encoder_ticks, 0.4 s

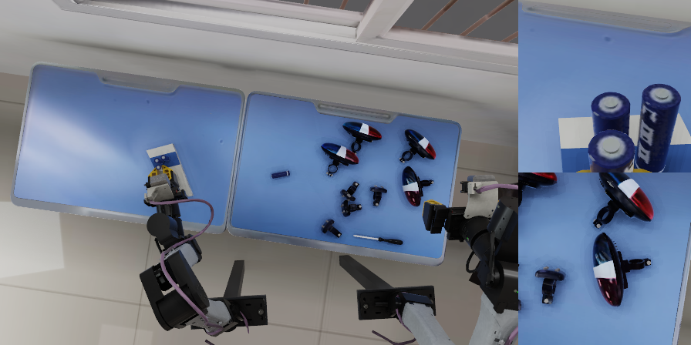R joints -12 77 98 -82 -5 -10, 279 -276 305, 48 -2 -87, -2 -100 1, 94. L joints 28 116 27 73 16 5, 397 386 46, 95 18 -25, 19 -98 0, 13. Camera 333 132 1217, 4 -1 -100, -5 -100 0
1906,2924,3164,1111,1993,1931,94,2362,3363,2355,2881,2235,2101,13

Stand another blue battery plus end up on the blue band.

1906,2924,3164,1111,1993,1931,94,2353,3354,2357,2869,2231,2097,0
